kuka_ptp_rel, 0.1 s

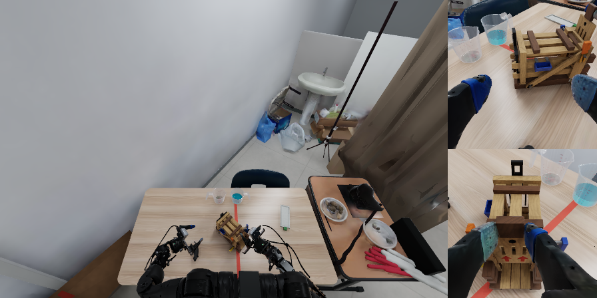R joints 1 36 -36 101 27 9 -9, 296 -22 175, 65 68 -35, 72 -69 0, 24. L joints 0 -64 30 69 -24 -44 -45, 282 219 186, 59 -78 -21, -80 -60 0, 76. Camera -109 75 1221, 70 2 -71, 3 -100 1

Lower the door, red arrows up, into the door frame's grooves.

R: PTP_REL {A1 0.02, A2 -0.26, A3 -0.21, A4 -0.85, A5 -0.36, A6 0.17, A7 0.70}
R: GRIP(0.0)
L: GRIP(77.0)
